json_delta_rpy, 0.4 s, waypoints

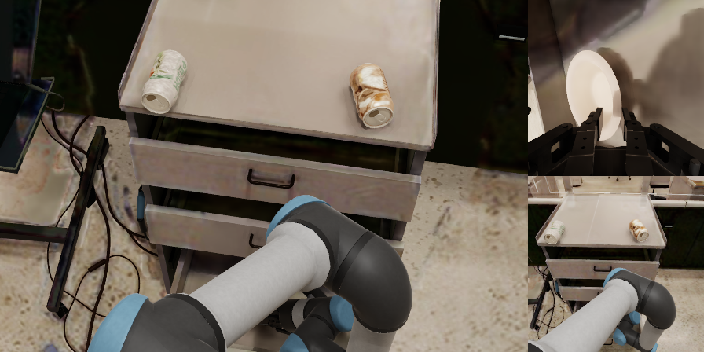R 525 44 155, 24 65 -72, -25 -67 -70, 22. Camera -247 -56 1764, 59 7 -80, 12 -99 0

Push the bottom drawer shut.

{"arm": {"position": {"x": -111.3, "y": -73.7, "z": 73.8}, "rotation": {"roll": -0.2, "pitch": -0.2, "yaw": 0.0}}}
